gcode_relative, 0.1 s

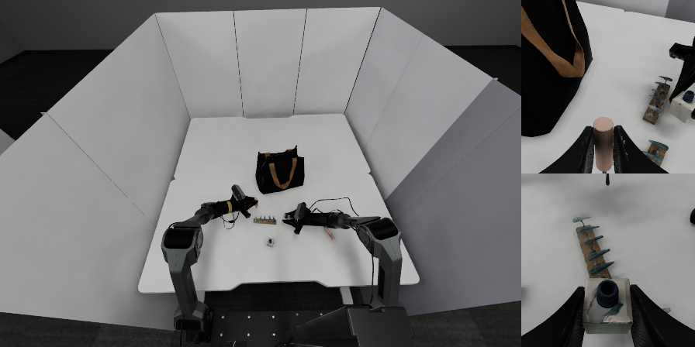R 393 -37 71, 30 82 -49, 93 -37 -3, 27. L 447 114 143, 44 -81 -40, -88 -47 0, 13. Camera -56 78 963, 63 0 -78, -1 -100 -2

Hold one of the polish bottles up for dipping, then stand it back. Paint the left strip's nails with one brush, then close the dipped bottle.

T1 G91 G1 X-15.8 Y-5.8 Z-6.7 A-0.5 B-0.1 C-2.8 S0.0
T2 G91 G1 X-1.0 Y-9.9 Z3.0 A-0.3 B-0.5 C0.6 S0.0
